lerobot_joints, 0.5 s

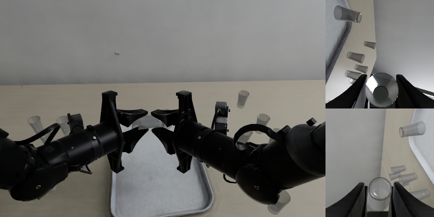R joints 36 111 -35 -8 -57 105, 348 -9 151, 70 68 -21, -27 -1 -96, 33. L joints -34 106 -33 10 -56 -105, 353 31 150, 72 -65 -22, 29 -1 96, 32. Camera 6 -21 462, 78 1 -63, 0 -100 -2
{"right_j1.pos": 35.8, "right_j2.pos": 110.7, "right_j3.pos": -34.8, "right_j4.pos": -8.4, "right_j5.pos": -56.6, "right_j6.pos": 104.6, "right_grip.pos": 33, "left_j1.pos": -34.2, "left_j2.pos": 105.8, "left_j3.pos": -33.3, "left_j4.pos": 10.4, "left_j5.pos": -55.8, "left_j6.pos": -105.1, "left_grip.pos": 32}

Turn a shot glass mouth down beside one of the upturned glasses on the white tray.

{"right_j1.pos": 35.8, "right_j2.pos": 110.7, "right_j3.pos": -34.8, "right_j4.pos": -8.0, "right_j5.pos": -56.0, "right_j6.pos": 104.4, "right_grip.pos": 21, "left_j1.pos": -34.2, "left_j2.pos": 106.0, "left_j3.pos": -33.3, "left_j4.pos": 10.4, "left_j5.pos": -55.8, "left_j6.pos": -105.2, "left_grip.pos": 28}
